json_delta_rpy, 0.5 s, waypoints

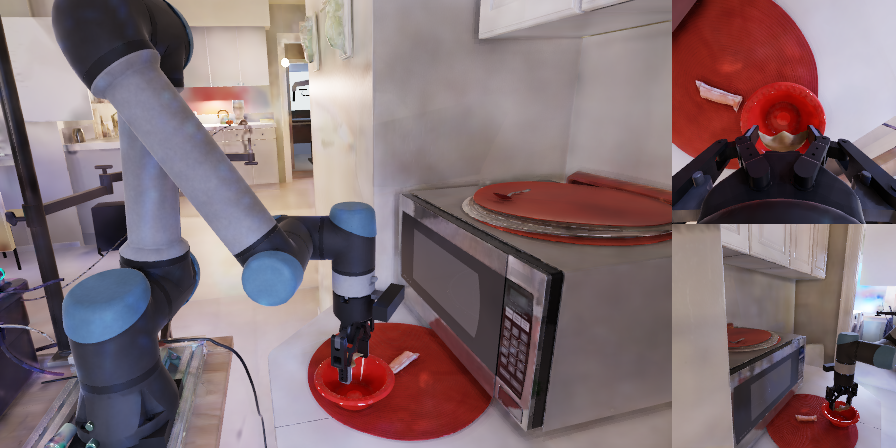R 382 42 74, 0 0 -100, -57 -82 0, 74. Camera 258 -603 552, 14 94 -30, 99 -15 -2

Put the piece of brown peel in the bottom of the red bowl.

{"arm": {"position": {"x": 0.4, "y": -0.2, "z": -27.8}, "rotation": {"roll": 0.0, "pitch": 0.0, "yaw": 0.1}}}
